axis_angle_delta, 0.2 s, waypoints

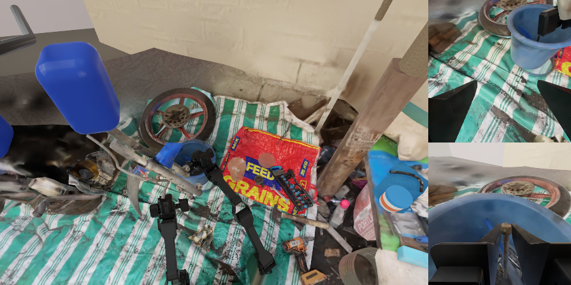R 643 58 228, 86 37 -35, 43 -90 10, 13. L 352 220 272, 76 1 -65, 1 -100 0, 86. Camera -207 93 1518, 58 -11 -81, -18 -98 0

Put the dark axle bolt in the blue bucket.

right position: 0.1 -0.1 -0.2; rotation: -0.65 0.40 -0.65 0.1; gripper: 3.6
left position: 0.0 0.0 0.0
